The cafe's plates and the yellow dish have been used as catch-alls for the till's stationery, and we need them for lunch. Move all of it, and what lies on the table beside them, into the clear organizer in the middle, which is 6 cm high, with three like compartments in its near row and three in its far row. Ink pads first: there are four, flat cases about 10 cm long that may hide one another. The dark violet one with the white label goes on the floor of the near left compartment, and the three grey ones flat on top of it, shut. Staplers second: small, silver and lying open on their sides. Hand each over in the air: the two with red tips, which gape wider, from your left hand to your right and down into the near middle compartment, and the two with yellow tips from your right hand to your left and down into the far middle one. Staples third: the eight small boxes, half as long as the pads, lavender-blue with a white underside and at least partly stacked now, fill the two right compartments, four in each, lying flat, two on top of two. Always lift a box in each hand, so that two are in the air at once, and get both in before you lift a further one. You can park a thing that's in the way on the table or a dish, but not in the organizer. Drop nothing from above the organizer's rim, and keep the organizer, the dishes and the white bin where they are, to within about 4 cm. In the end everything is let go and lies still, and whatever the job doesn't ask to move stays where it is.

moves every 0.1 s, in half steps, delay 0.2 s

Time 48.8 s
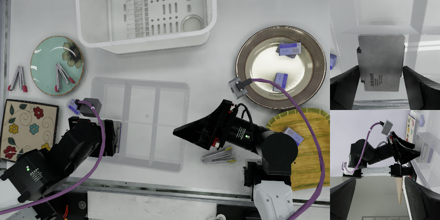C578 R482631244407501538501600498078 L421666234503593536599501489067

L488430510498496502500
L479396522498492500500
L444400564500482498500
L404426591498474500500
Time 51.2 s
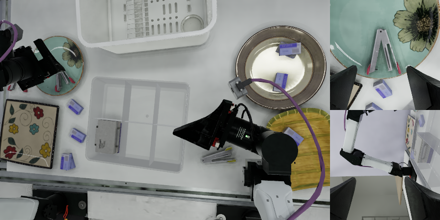C578 R482631244407501538501600498079 L377662283487593534593500536079

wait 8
L499516496496496497500
L501530496493492495500
L501550496487488491500
L503564495484486491500
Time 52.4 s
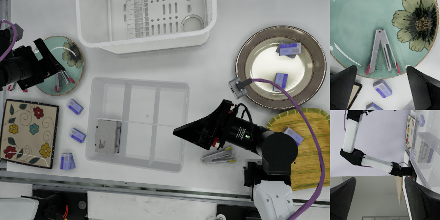C578 R482631244407501538501600498079 L377663283488593533593500536079

L507558497484486489500
L508542500490486490500
L507516504496490491500
L505500505501492494500
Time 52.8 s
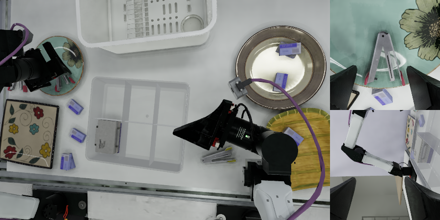C578 R482631244407501538501600498079 L377673281489596524592501540079

L505494507503494496500
L503496505
L503496505
L503496505
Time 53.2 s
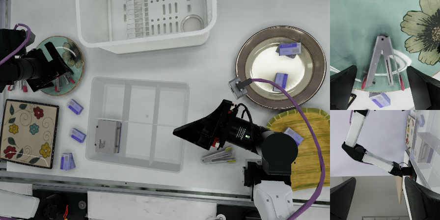C578 R482631244407501538501600498079 L377674281490597523591500542079

L504496503500498498460
L504496503500498498460
L502498500500500498463
L500502498498500500489
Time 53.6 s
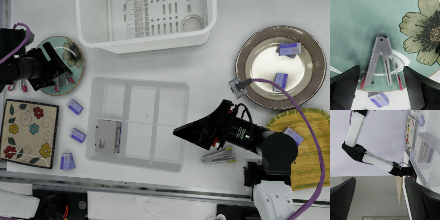C578 R482631244407501538501600498079 L377673282490597524590498544042

L501502496498500500491
L501502496498500500491
L501502496498500500491
L501484496
L501468496
L512430492501502494490
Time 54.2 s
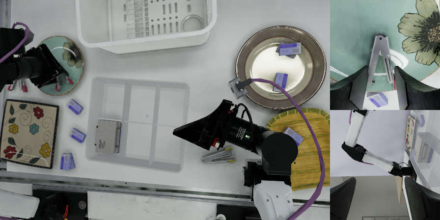C578 R482631244407501538501600498079 L378673282491597523590498544041

L523400488505504487490
L560390465513508464490
L593380443521510445490
L620386428527512428490
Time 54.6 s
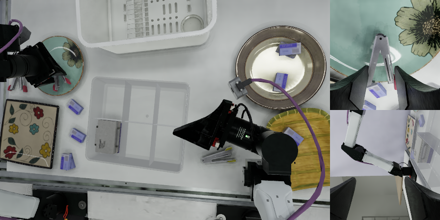C578 R482631244407501538501600498079 L380667281495598521590495543041

L638402421528514420490
L649422430529518414490
L653432437532518411490
L658428442534520409490
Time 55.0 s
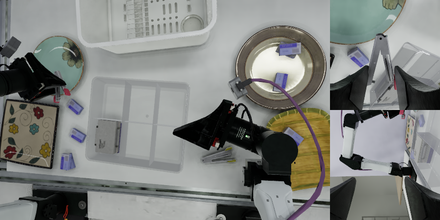C578 R482631244407501538501600498079 L394653268527591530584462540041

L658418446539520408490
L653406451542518411490
L648402452542518411490
R485500503 L644398451542518411490
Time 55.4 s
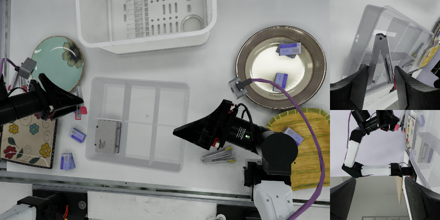C578 R482631244407501538501600498079 L414649257561571535564430532041

R472500509 L640394451543518409490
R443500521500500500490 L633398457544516413490
R418500533500502500490 L625394466545514415490
R408496543502504498485 L609400477544512425490
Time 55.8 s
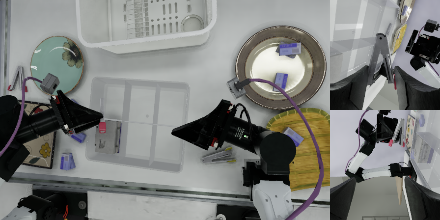C578 R479631244407502537501600497077 L433644248583543537536410523041

R411494547502508498492 L594416480540512433490
R434496546502512498492 L571432483533508445490
R451498541502512498500 L545436487531504457490
R474500529502510498500 L522434492529500469490
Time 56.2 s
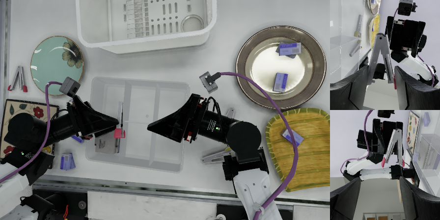C578 R465631248406502534501600497061 L447640246592518535513402515041

R487498522504508499500 L507438493527498477490
R495496515504506499500 L504454491524500484490
R496496511504504499500 L502468488518500489490
R494496509 L502476488516500493490
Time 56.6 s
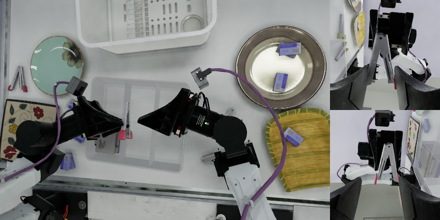C578 R463632250407503537501600496060 L449634246593506536503400508041

R494496509 L503482486514500493490
R495496507 L502484488513500495490
R495498505 L502484492511500494490
L500484498509500496490
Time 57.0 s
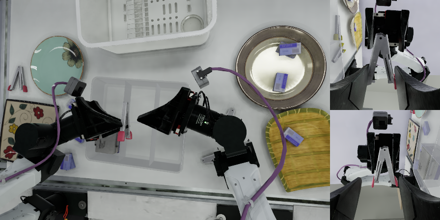C578 R462631252407502538502600498060 L450633245593503536501400505041

L500488500507500497490
L500494500
hold
hold
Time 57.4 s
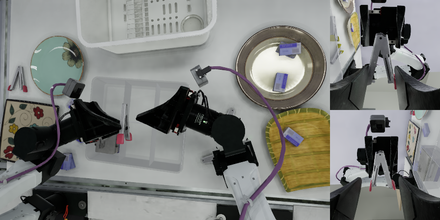C578 R462631252408503538502600498060 L450631245593500536499400502041

hold
R485498501502498500500
R469498502504498501500
R446496504
R434496505506498499500
R444494507506502499500
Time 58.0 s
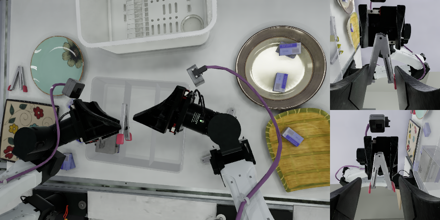C578 R458632252407503536502600498060 L450631245593500536499400501041

R457496510504504499500
R482500511502506500500
R494502509
R502502509
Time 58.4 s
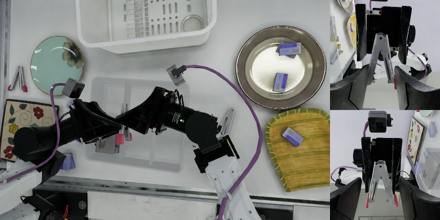C578 R449631251406502535502600501060 L450631245593500536499400501041

R503498505
R502496502
R502496502
R502496500502502500460
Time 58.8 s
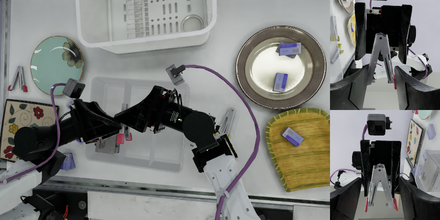C578 R449631252407503536503600500060 L450632245593501536500400502041

R502496500502500500460
R502496500502500500469
R502496500502500500488
R502496498502500500489
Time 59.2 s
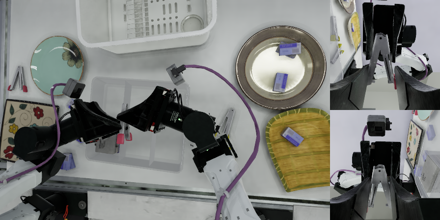C578 R449632253407503537503600500030 L450632245593501536500400502041

R502496498502500500488
R502496500
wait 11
L500498500500500500522
L500498500500500500522
L500500500500500500519
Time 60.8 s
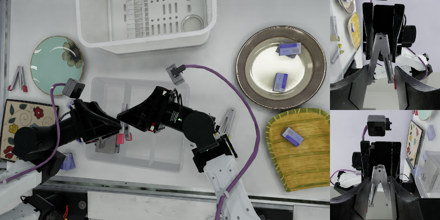C578 R449631253407502537503600501030 L450632245593500536500400502043

L500506500
L500510500
L500510500
L500510500
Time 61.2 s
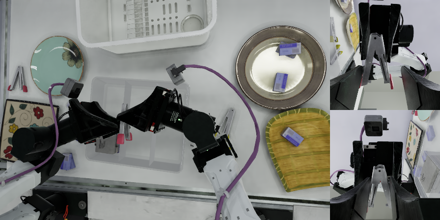C578 R449631253407502537503600502030 L450630245593499536499400500062

L484510501
L467510502
R499504496497500493490 L434514505496500507500
R497508493497500485490 L405520507497500514500
R495518487496502469490 L373536515497502534500
R493530482497504453490 L362554517496506550500
R488548479494504436490 L364570520492510562505
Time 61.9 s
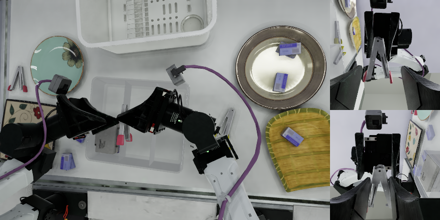C578 R449630252407506537507600502030 L438630249592502540503400499062

R487568473491506421490 L370576519489512563505
R493590472485508409490 L372590509485514566506
R500608469483510401490 L360596505482514568500
R511616467482510396490 L345602510481512574505
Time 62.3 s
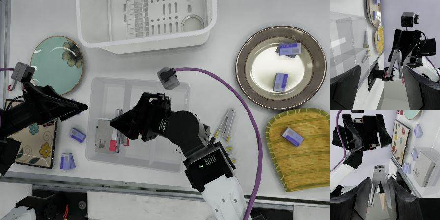C578 R446629249412527539532595505030 L418633259587525543530405495067

R519616467482512394490 L335606510478512577500
R525614466485512393490 L327606506480510580505
R529620467483512391490 L331604499478512579500
R535620468483512391490 L337598498478512577500
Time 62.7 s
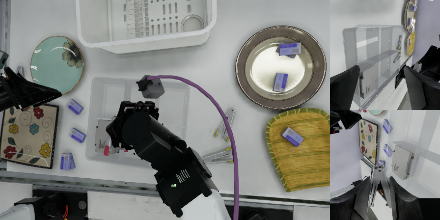C578 R442635245431560541566575501030 L394642269572554545561421498072

R541612469485512391490 L338590506480510578500
R547600471488512398490 L334584514484508578505
R551588471491510404490 L331580517485506576505
R554574474492510419490 L337574520486506573506
